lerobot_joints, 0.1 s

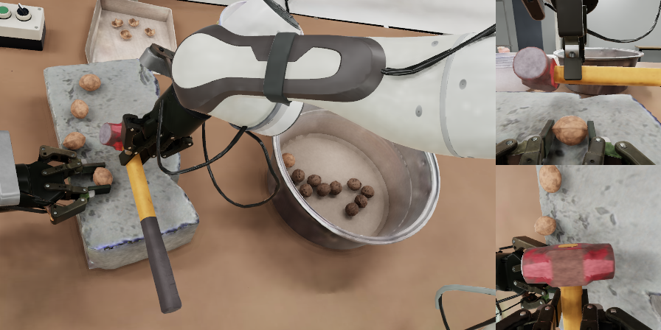R joints 52 17 -8 -118 51 140 -5, 394 -16 164, -15 50 -86, 18 -84 -52, 25. L joints -95 40 49 -143 -154 96 150, 382 36 111, 23 -96 -16, -97 -24 1, 40. Camera -18 11 847, 49 -28 -83, -12 -96 25
{"right_j1.pos": 52.3, "right_j2.pos": 16.9, "right_j3.pos": -7.8, "right_j4.pos": -118.1, "right_j5.pos": 50.5, "right_j6.pos": 139.6, "right_j7.pos": -4.6, "right_grip.pos": 28, "left_j1.pos": -94.5, "left_j2.pos": 40.4, "left_j3.pos": 48.8, "left_j4.pos": -142.6, "left_j5.pos": -153.6, "left_j6.pos": 95.6, "left_j7.pos": 150.0, "left_grip.pos": 46}

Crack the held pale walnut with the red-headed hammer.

{"right_j1.pos": 47.6, "right_j2.pos": 12.0, "right_j3.pos": -4.3, "right_j4.pos": -123.2, "right_j5.pos": 69.4, "right_j6.pos": 137.3, "right_j7.pos": -21.7, "right_grip.pos": 1, "left_j1.pos": -94.7, "left_j2.pos": 40.9, "left_j3.pos": 48.7, "left_j4.pos": -142.1, "left_j5.pos": -153.8, "left_j6.pos": 97.0, "left_j7.pos": 149.8, "left_grip.pos": 0}
